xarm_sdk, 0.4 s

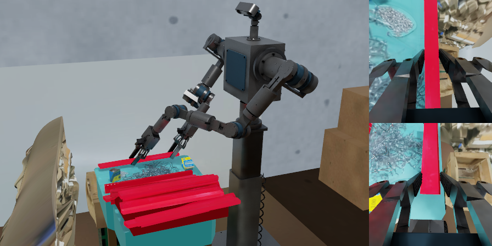R 397 -89 33, 60 -3 -80, -2 -100 2, 41. L 600 -87 35, 44 -42 -80, 0 -89 46, 33. Camera 982 1739 908, -32 -88 -34, -94 34 0
right.set_servo_cartesian([396.6, -89.0, 33.5, 178.3, -36.6, 0.1])
right.set_gripper_position(369)
left.set_servo_cartesian([600.1, -86.5, 35.1, 150.0, -22.9, 12.6])
left.set_gripper_position(302)

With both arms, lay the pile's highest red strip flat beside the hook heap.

right.set_servo_cartesian([399.0, -90.5, 27.0, 178.2, -36.8, 0.3])
right.set_gripper_position(530)
left.set_servo_cartesian([601.4, -88.2, 30.2, 149.7, -23.2, 12.3])
left.set_gripper_position(532)
